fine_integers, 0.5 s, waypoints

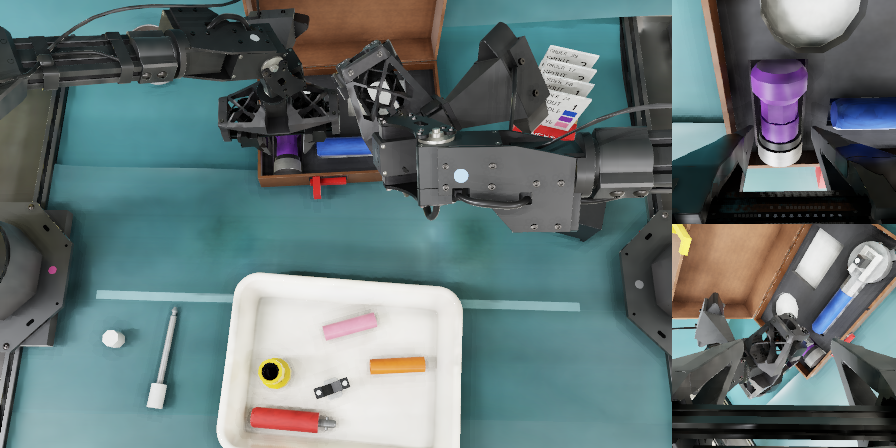R 140 -44 237, 65 13 -75, -60 -51 -61, 68. L 188 80 45, -5 -3 -100, 7 -100 2, 42. Camera -159 -11 792, 30 3 -95, 2 -100 -2
14022,-4436,23693,-22775,12156,-7551,6848,18791,7962,4459,31131,1045,-759,4221

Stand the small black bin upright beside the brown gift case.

23142,-15263,17159,-24517,14492,-10576,6894,18849,8252,8115,31286,1029,-893,4200
